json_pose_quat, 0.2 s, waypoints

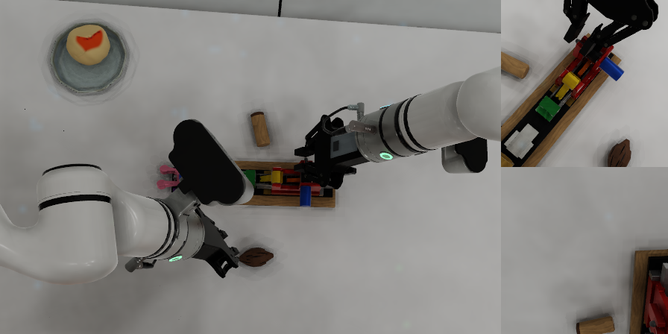R 346 -41 84, -1 49 -87, -100 -1 0, 14. L 231 56 83, 1 -27 -96, -78 -60 15, 20. Camera 159 19 910, 21 1 -98, 5 -100 0
{"right": {"position": [0.346, -0.041, 0.084], "rotation": [0.178, -0.687, 0.680, 0.183], "gripper": 0.014}, "left": {"position": [0.231, 0.056, 0.083], "rotation": [0.118, 0.893, -0.430, 0.065], "gripper": 0.020}}

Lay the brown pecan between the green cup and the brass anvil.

{"right": {"position": [0.346, -0.053, 0.104], "rotation": [0.179, -0.686, 0.682, 0.180]}, "left": {"position": [0.224, 0.069, 0.069], "rotation": [0.146, 0.836, -0.517, 0.113], "gripper": 0.034}}
